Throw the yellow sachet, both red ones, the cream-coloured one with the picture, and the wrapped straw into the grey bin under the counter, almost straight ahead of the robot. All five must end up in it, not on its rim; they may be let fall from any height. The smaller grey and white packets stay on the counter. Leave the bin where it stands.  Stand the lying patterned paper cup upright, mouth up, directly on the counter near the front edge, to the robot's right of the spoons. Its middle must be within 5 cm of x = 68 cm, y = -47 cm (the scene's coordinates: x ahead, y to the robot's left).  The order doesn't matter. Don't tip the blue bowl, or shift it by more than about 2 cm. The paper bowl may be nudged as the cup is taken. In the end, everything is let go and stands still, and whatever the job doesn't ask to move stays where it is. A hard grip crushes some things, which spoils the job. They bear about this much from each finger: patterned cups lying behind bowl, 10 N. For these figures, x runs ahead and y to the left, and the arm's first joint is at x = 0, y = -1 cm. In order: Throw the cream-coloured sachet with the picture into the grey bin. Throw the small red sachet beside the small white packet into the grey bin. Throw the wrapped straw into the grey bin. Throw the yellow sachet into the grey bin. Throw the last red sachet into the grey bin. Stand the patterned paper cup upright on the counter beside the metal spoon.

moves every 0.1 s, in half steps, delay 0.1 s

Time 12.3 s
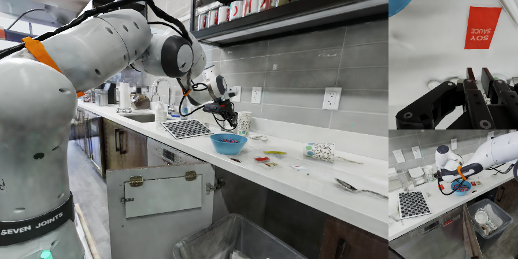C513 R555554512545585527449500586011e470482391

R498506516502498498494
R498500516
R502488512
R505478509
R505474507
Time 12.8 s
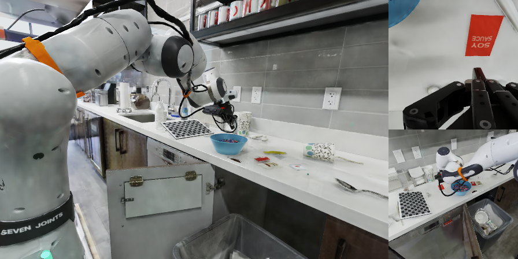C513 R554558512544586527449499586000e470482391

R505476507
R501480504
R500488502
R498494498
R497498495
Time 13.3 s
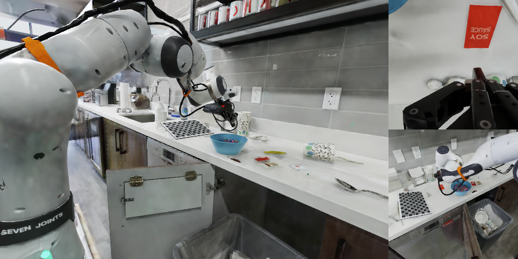C513 R555555513546584528448499586000e470483391

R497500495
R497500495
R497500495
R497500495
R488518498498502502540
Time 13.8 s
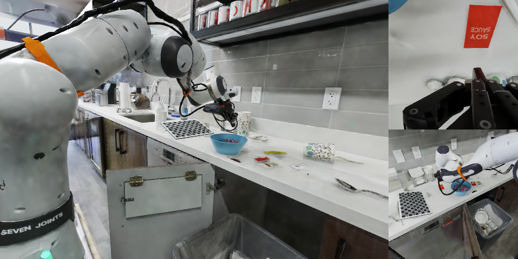C513 R555555513545585528449499586000e470483391

R480532499495502503540
R474544498495502503540
R480538499497502504540
R484538500497504504540
R488534500499506504531
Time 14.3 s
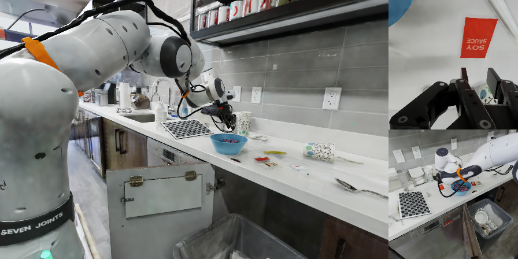C513 R552559514544586527447500585036e469483392

R490532501500506502522
R490532501500506502513
R490530501500506502500
R490528502502506502500
R491528503502506502500
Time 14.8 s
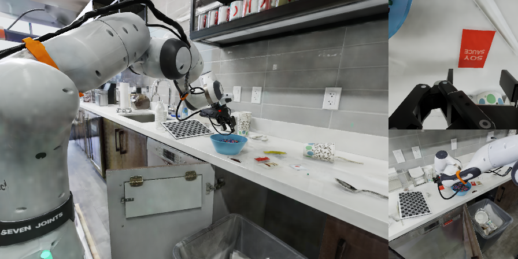C513 R550563513543587525447501585062e469484393

R494526501502506502500
R496520501502506500500
R498516502502506500500
R497512504502506500500
R499510504502506500500
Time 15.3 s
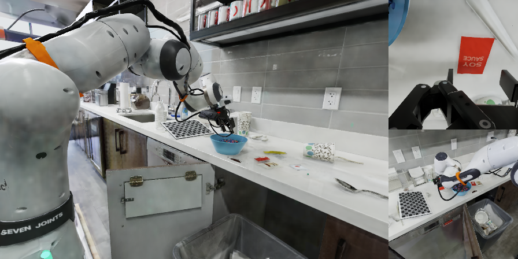C513 R549565513543587525448501585062e469485393

R500510502502506500500
R502510502502506500500
R502510502
R502506502
R504502503
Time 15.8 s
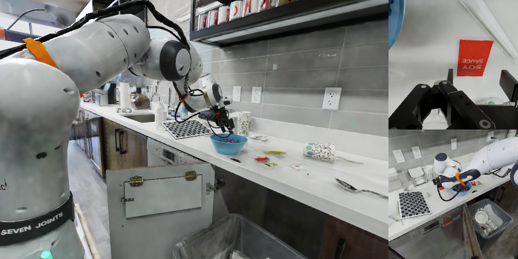C513 R548566513542587524449500586062e469485393

R504498503
R506496503
R504496503
R504498503
hold
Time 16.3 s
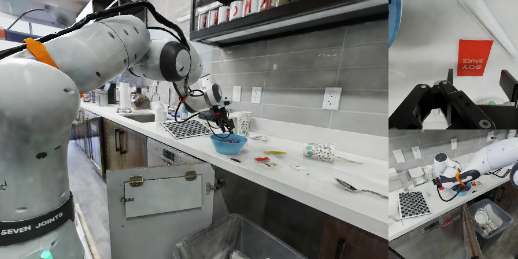C513 R549566514543587524450500586062e469486394

hold
hold
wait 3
R509518505502500500500
R519532511
R526542514502500498500
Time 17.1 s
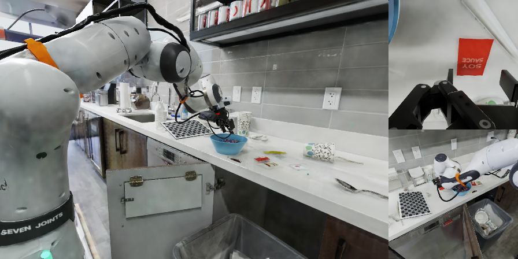C513 R549567514543587525450500587062e469488394

R528542514
R524538514
R518530513
R513524510
R509518509
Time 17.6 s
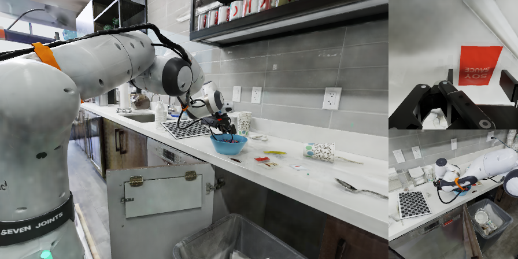C513 R553575516544586525451499587062e470496396

R507516505
R506516503
R504518501
R502518500
R502518498498494500460
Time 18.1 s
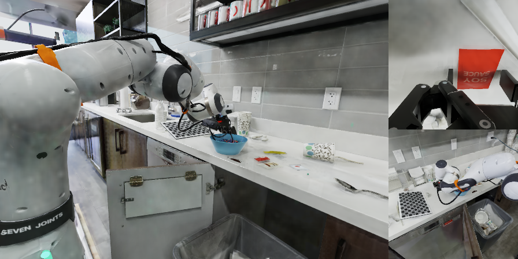C513 R553576517545586526451499587062e470500396

R500518498498494500460
R501518496498494502460
R496522497498494502460
R494522497498496502460
R494522497500496502460
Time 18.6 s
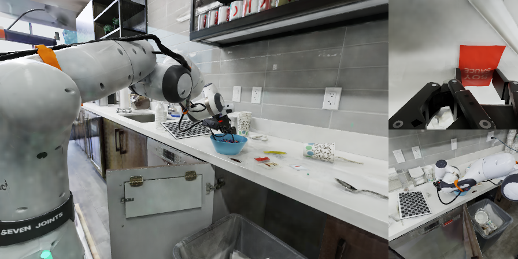C513 R554576517546585526451500587045e470500396

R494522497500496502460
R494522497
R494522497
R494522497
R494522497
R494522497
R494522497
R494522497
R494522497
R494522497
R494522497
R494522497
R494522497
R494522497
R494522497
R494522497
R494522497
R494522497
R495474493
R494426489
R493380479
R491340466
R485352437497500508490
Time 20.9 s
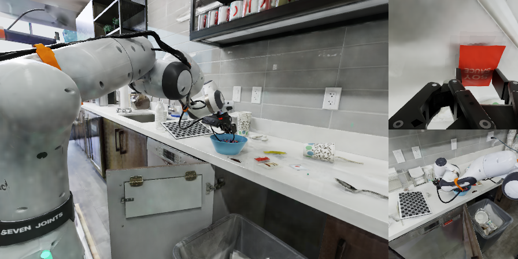C513 R555566518547584528450500587044e470494395

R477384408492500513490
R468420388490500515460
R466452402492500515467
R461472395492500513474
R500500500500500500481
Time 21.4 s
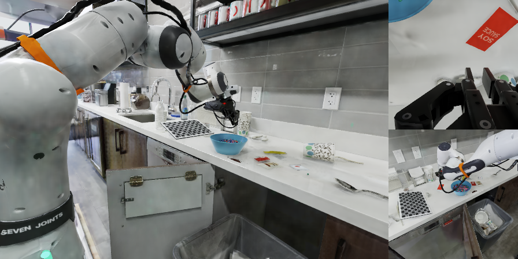C513 R555551506544586524452501588012e469477389

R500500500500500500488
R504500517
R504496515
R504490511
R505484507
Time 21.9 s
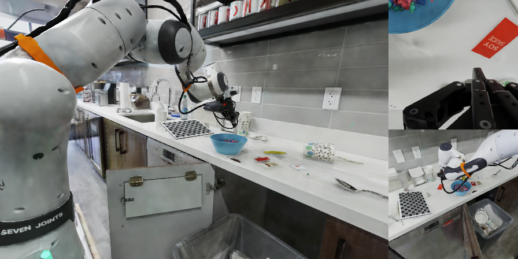C513 R555554505544587523452501588000e469475388

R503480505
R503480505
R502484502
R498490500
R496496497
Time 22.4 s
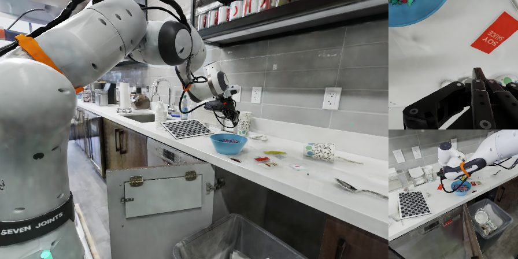C513 R556552506545586524452501588000e469475388

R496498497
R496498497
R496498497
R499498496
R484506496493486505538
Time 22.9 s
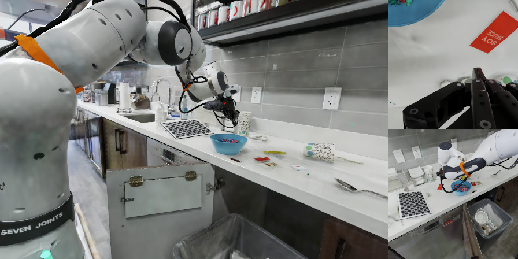C513 R556552506545586524452500588000e469475388

R473514494489474508538
R461522492484462512535
R455526487484458516525
R454528485481456517516
R454528483481456517507
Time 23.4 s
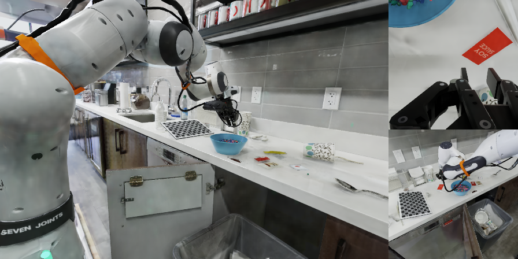C513 R550555506535590525435504576038e471475387

R454528485481456517500
R453528489483454518500
R455530491483454518500
R456532494483454518500
R464532497485458516500
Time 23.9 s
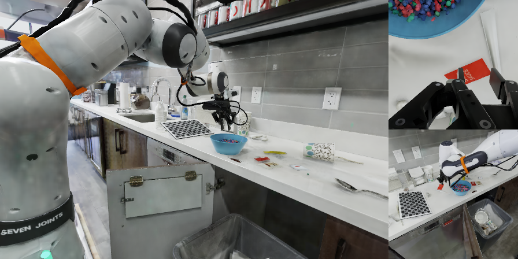C513 R541559503519596520416506554038e473475386

R472528500488464514500
R481522503492470513500
R491516505495480509500
R495512505497482510500
R497512504497484510500
